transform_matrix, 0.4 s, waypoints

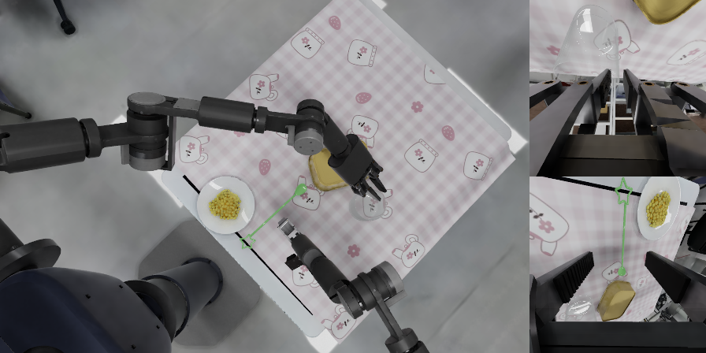R 394 -107 110, 10 43 -90, 0 90 43, 72. L 620 -190 96, 13 -70 -70, 99 17 1, 18. Camera 332 -73 1153, 11 11 -99, 71 -70 0
right matrix: -0.995 0.003 0.096 0.394 0.044 0.903 0.427 -0.107 -0.085 0.429 -0.899 0.110; gripper: 0.072
left matrix: -0.116 0.985 0.125 0.620 0.695 0.171 -0.698 -0.190 -0.710 0.006 -0.705 0.096; gripper: 0.018

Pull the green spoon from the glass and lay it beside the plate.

right matrix: -0.996 0.007 0.093 0.394 0.046 0.903 0.426 -0.107 -0.081 0.429 -0.900 0.110; gripper: 0.075
left matrix: -0.129 0.984 0.123 0.620 0.690 0.178 -0.702 -0.187 -0.712 -0.006 -0.702 0.110; gripper: 0.023
